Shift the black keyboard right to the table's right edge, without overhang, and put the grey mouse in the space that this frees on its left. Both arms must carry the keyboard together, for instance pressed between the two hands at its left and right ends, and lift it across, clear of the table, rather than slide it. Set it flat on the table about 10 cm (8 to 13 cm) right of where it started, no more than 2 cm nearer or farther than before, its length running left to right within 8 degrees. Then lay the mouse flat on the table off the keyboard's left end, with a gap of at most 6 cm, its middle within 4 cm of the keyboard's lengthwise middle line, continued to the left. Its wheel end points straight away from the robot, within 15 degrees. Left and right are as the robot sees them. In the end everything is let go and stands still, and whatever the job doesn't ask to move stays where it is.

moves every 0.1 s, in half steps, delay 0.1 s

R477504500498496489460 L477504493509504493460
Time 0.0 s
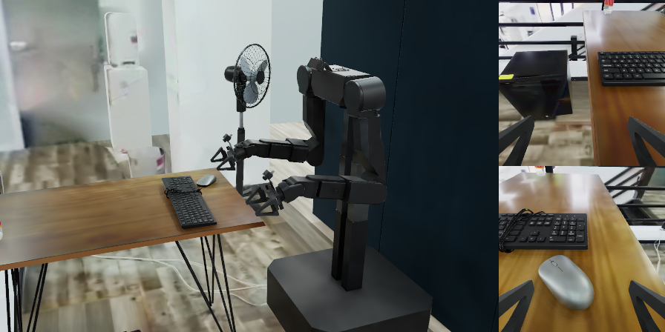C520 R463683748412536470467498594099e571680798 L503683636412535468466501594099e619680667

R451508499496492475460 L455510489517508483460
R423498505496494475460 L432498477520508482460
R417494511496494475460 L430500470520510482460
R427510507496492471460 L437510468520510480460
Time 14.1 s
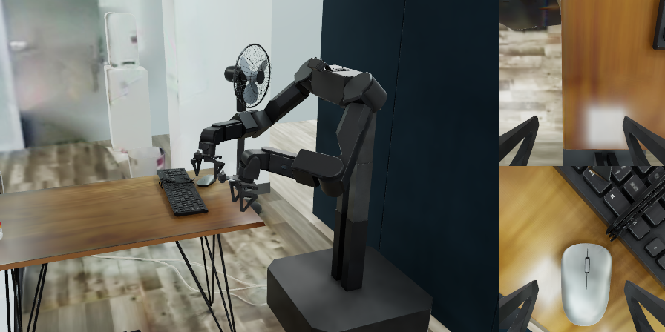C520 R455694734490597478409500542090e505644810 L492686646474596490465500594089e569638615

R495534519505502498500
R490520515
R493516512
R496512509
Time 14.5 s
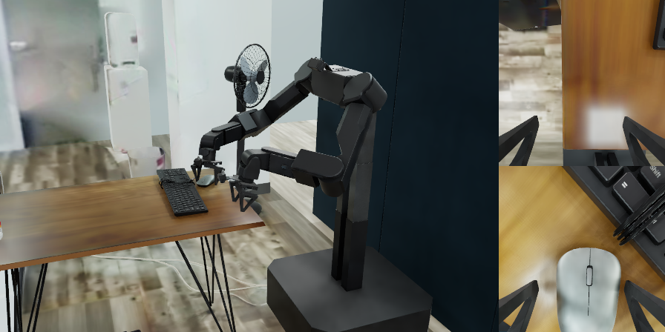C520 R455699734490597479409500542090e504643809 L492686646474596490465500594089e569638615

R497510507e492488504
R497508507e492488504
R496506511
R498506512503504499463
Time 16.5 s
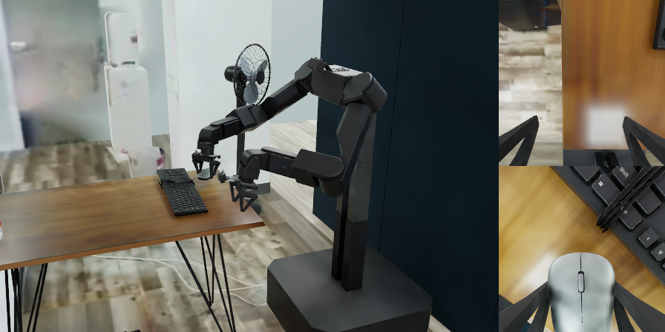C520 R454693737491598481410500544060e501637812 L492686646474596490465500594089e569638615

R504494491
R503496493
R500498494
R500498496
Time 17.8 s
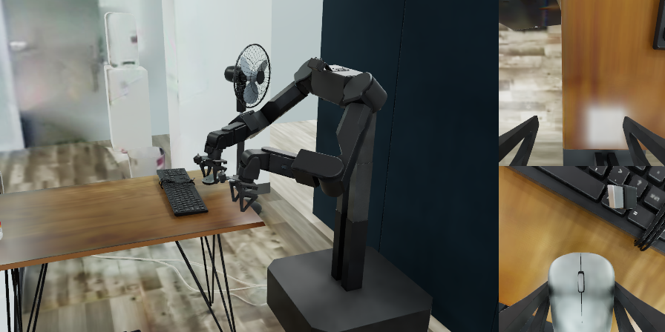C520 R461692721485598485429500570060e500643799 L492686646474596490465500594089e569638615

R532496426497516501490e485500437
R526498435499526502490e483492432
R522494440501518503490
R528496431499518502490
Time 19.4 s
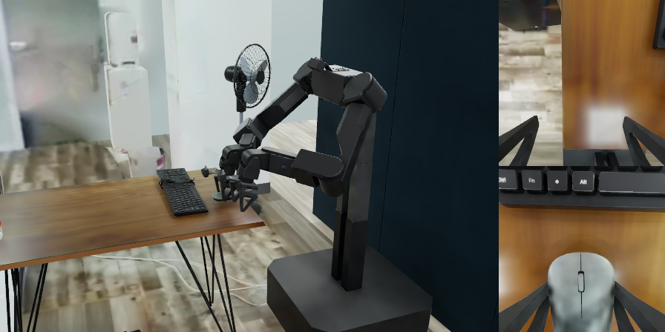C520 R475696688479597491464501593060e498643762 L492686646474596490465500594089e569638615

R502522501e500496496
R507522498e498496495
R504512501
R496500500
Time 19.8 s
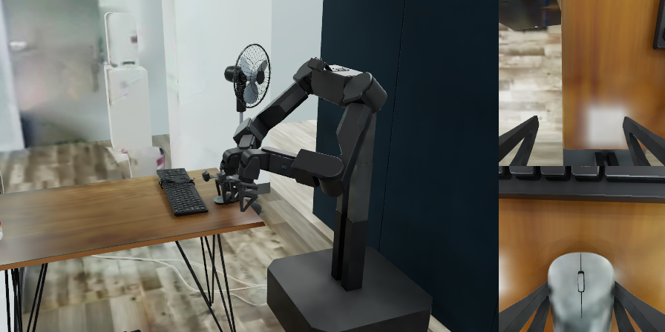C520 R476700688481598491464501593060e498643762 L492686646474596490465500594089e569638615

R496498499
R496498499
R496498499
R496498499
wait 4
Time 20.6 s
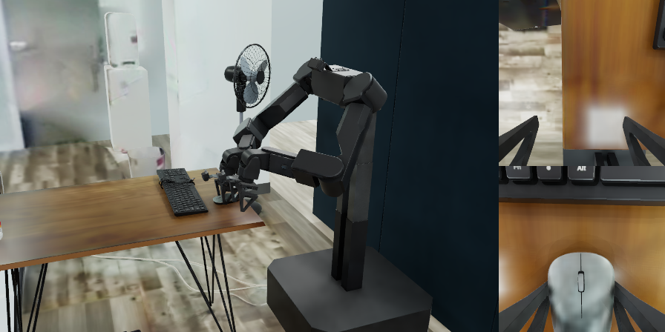C520 R475700688480598492465501594060e498642762 L492686646474596490465500594089e569638615

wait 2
R500500500500500500525
R500500500500500500525
R500500500500500500520
hold
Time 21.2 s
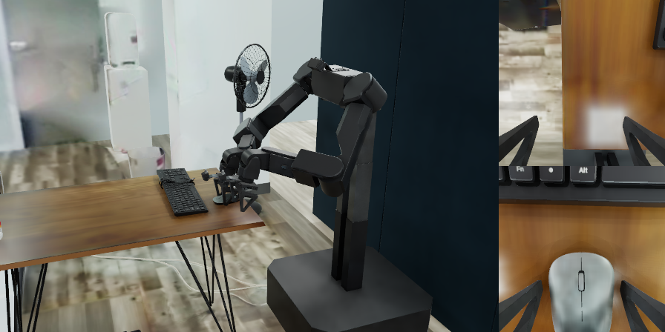C520 R475699688480598492465501594082e498642762 L492686646474596490465500594089e569638615

hold
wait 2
R502476501
R502452501
R488432515 L492500521
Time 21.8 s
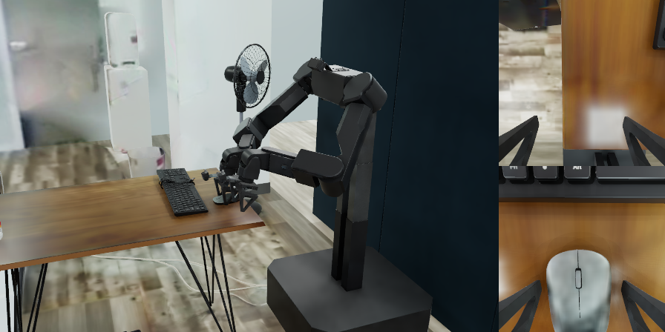C520 R476698689481598493466500594083e497641762 L492686646474596490465500594089e568638615

R483430534 L487502540e462484511
R481450551e463446546 L480500552e451480516
R481474561e472458558 L475498566499508502500
R483486568 L473500571
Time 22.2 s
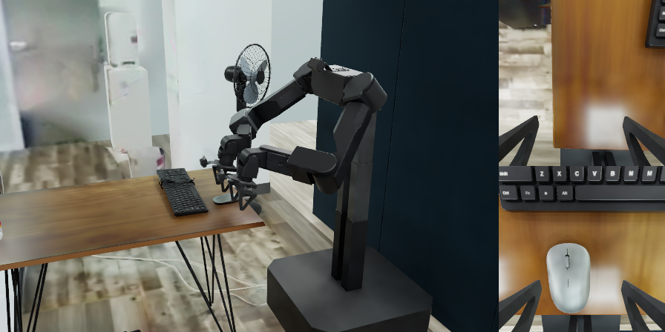C520 R473686694480598492466501594083e491633768 L491686651475596489463501593089e563635616

R481498580 L476506576
R481500585 L472504575e439490543
R485500580 L471504566e437484543
R489504579e498482578 L471502560
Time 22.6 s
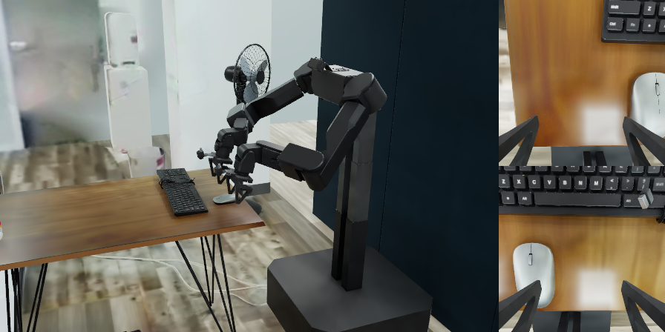C520 R468683707478597492465500594083e489629781 L487686665473596492466499594089e554636623

R491504582e501478577 L474506565
R486498582 L475510566
R483494573 L476508559
R493498548 L479504539e463490535
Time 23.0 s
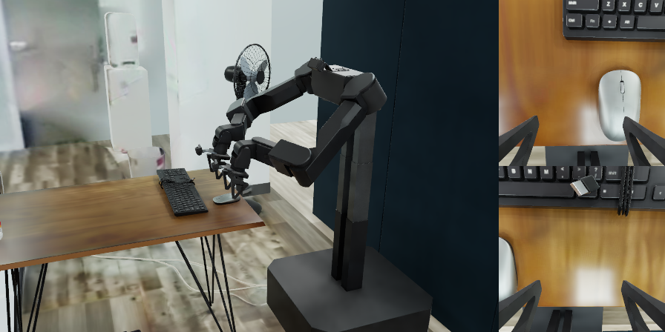C520 R466684720479597492465500594083e489627793 L484686676473596492466499594089e546635631

R495500541 L482502530e468486529
R500502539 L483500523
R500504545 L482504530
R500506540 L486506531
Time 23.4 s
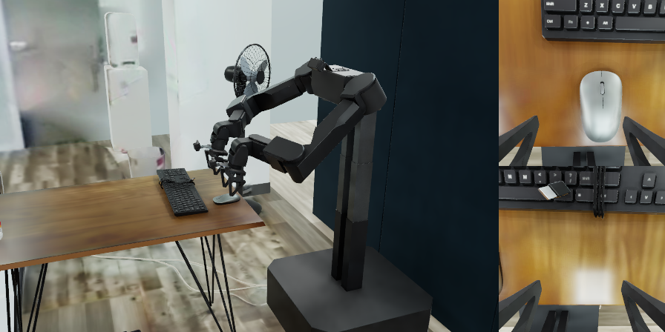C520 R463682727478597492465500593083e490625801 L481686683473596491466499594089e541633636

R504506529e503488527 L490504522
R505506526e502488522 L490504515
R502504529 L490502515
R497498525 L489502517
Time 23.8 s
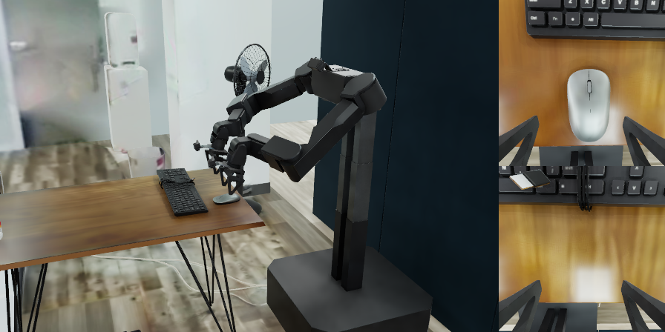C520 R463684733479597492465500594083e491623805 L480687687474596492466499594089e539634640

R498498523 L489502519
R500500522 L488502515
R503500516 L490500509e487492512
R504500512 L492500504e488490508
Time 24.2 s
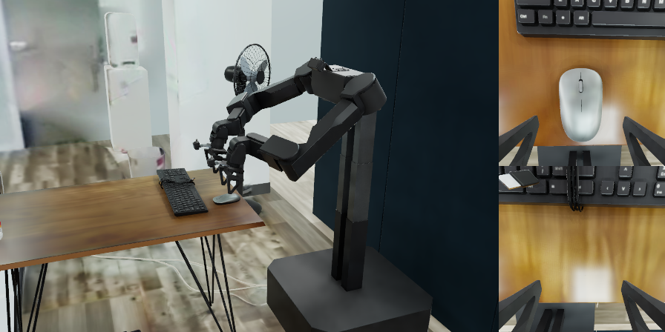C520 R462683736478597492465500594083e492622808 L479687690474596492466499594089e538634642

R505500508 L493500502
R505500508 L496502505
R504502508 L498504506
R502500507 L498502506
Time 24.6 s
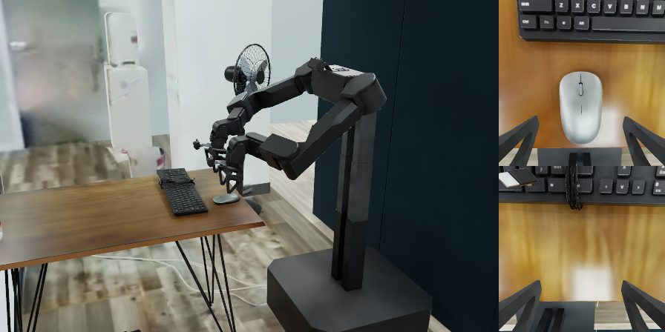C520 R462683736479597492465500594083e492622808 L478687690473596491466499594089e537633642

R500500504 L499502504
R501500503
hold
hold
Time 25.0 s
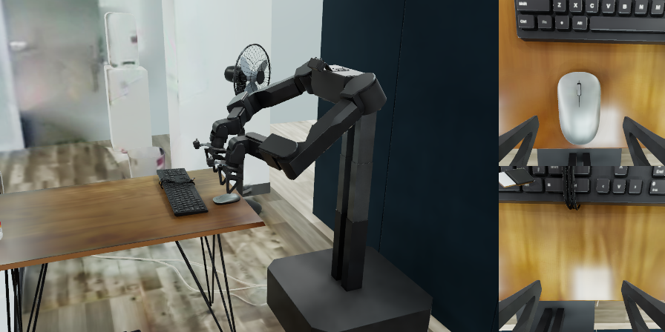C520 R462683737479597492465500594083e492622809 L478687690473596491466500594089e536633643

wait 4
L500520496501498498500
L496540492
L502554494
L513564499501496496500
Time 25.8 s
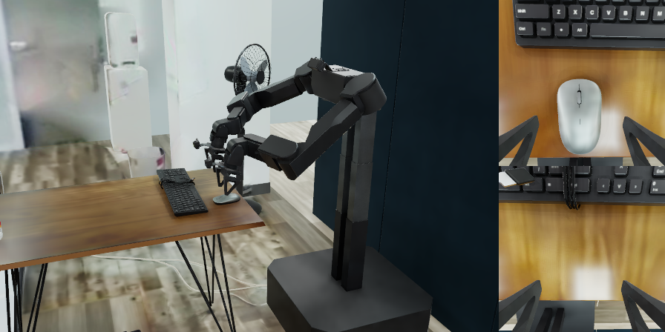C520 R462683737479597492465500594083e492622809 L476690689472595490466500594089e537634643

L512552502
L509538504
L506526502
L506522502
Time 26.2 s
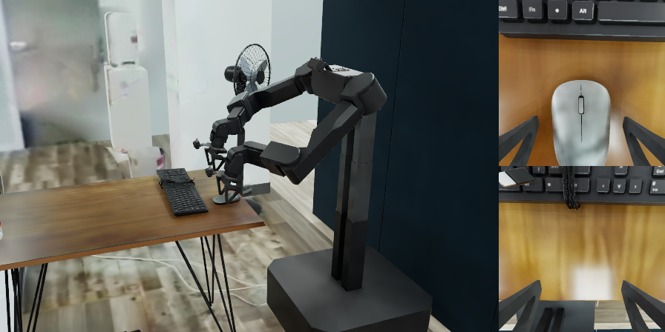C520 R462683737479597492465500594083e492622809 L476698689472596489465500594089e539639645

L507518503
L507514503
L507512503
L507510503
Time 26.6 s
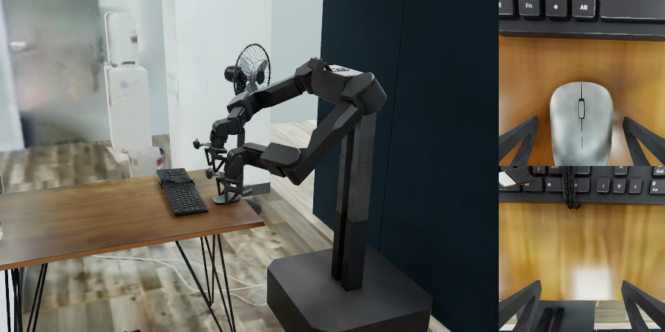C520 R462683737479597492465500594083e492622809 L476699689473596489465500594089e540640646

L507510503503498497464
L509510504503498497464
L507508503501500498478
L504504501500500500494
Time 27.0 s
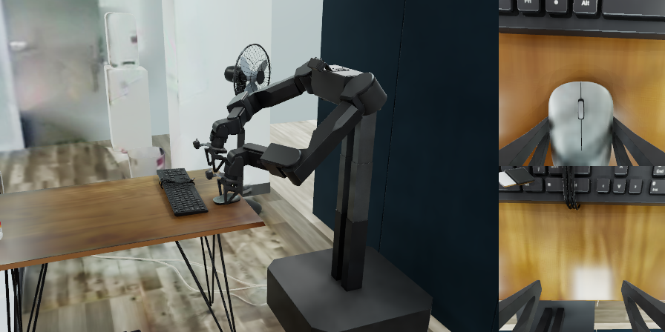C520 R462683737479597492465500594083e492622809 L477700689473596490464500593060e540641646

L504504501500500500494
L503504503501500498493
L506490502
L504474501500500500504
L500454500500502500490
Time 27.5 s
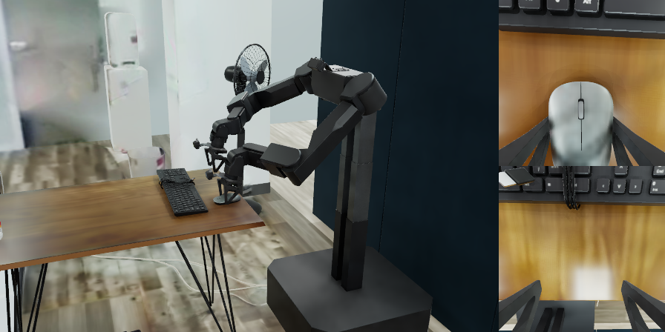C520 R462683737479597492465500594083e492622809 L477700689475596490463500593060e540640646

L493438497
L482442491497502507490e490474486
L480460486496502509490e496486488
L489482489
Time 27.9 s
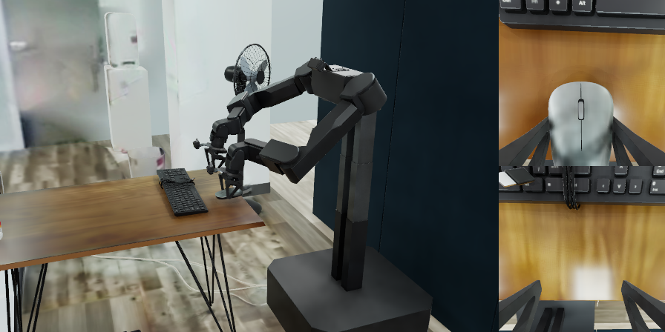C520 R462683737479597492465500594083e492622809 L478694690476596490464501593060e538638645

L494484493
L495484492
L494484493
L495488492
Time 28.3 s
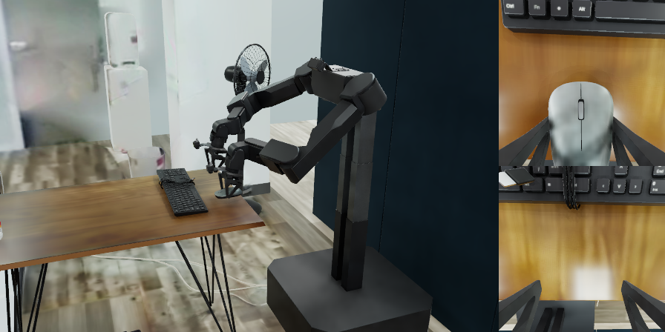C520 R462683737479597492465500594083e492622809 L478693690475596490464501593060e538638645

L492490493
L493490495
L494492498
L496496499
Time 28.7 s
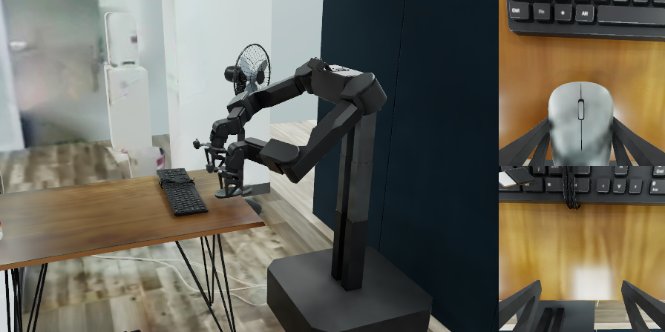C520 R462683737479597492465500594083e492622809 L478693689475596490464500593060e538637644

hold
hold
L499498470
L498496444
L499496418
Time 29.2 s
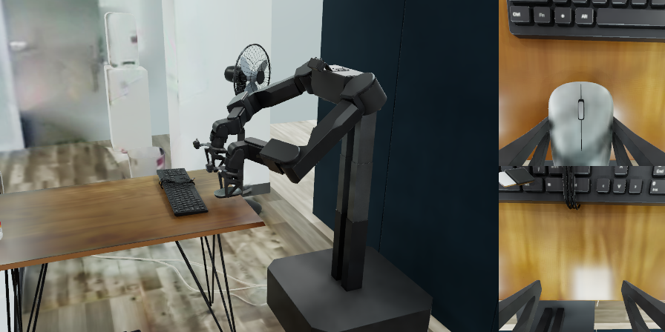C520 R462683737479597492465500594083e492622809 L478692687474596490465500594060e539637642

L497494418
L499494429
L491494433502502501490
L486494429
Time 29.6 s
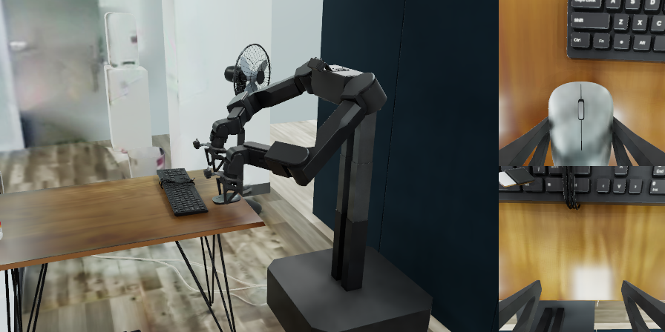C520 R462683737479597492465500594083e492622809 L477692672475596490464501593060e545635633

L484496423
L469500424
L457504426496494499490
L450504428496494499490
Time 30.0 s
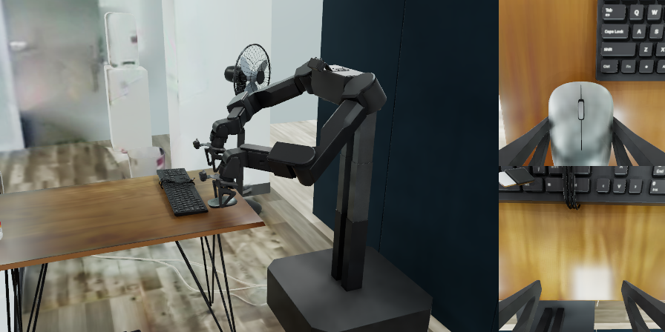C520 R462683737479597492465500594083e492622809 L473690660473596492469499595060e548632627

L443504440499494497490
L436506448499494497490
L430506463
L458506482
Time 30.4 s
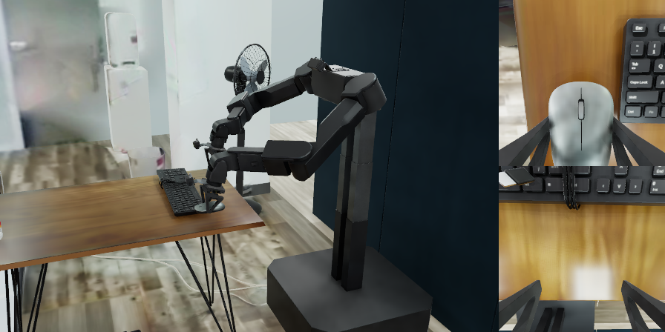C520 R462683737479597492465500594083e492622809 L461690649473596491469500595060e544628628

L468516482499494497490
L468524482
L465524480
L471514487
